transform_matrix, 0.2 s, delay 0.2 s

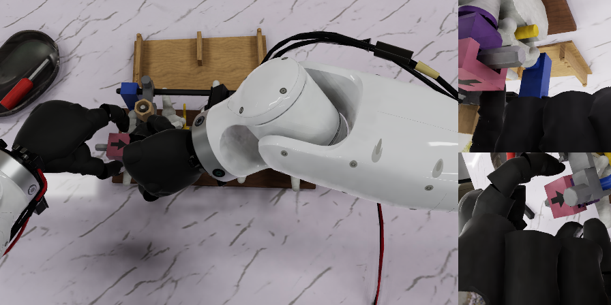R 366 100 136, 44 11 -89, 27 -96 1, 42, tips -25 -113 211, -14 -165 205, -24 -125 103, -9 -127 94, 10 -120 89. L 387 180 103, -2 -64 -76, 100 -4 0, 45, tips -16 130 201, -7 180 194, -15 136 94, 0 135 82, 16 127 79. Camera 151 -2 700, 35 2 -93, 0 -100 -2
right matrix: 0.858 0.268 0.438 0.366 0.245 -0.963 0.109 0.100 0.451 0.014 -0.893 0.136; gripper: 0.042; thumb: -0.025 -0.113 0.211; index: -0.014 -0.165 0.205; middle: -0.024 -0.125 0.103; ring: -0.009 -0.127 0.094; little: 0.010 -0.120 0.089
left matrix: 0.026 0.999 -0.025 0.387 0.765 -0.035 -0.644 0.180 -0.644 -0.002 -0.765 0.103; gripper: 0.045; thumb: -0.016 0.130 0.201; index: -0.007 0.180 0.194; middle: -0.015 0.136 0.094; ring: 0.000 0.135 0.082; little: 0.016 0.127 0.079

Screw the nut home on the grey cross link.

right gripper: 0.045; index: -0.013 -0.164 0.205
left matrix: 0.022 0.999 -0.025 0.387 0.765 -0.033 -0.643 0.179 -0.644 -0.005 -0.765 0.101; gripper: 0.019; thumb: -0.009 0.137 0.198; index: -0.002 0.173 0.191
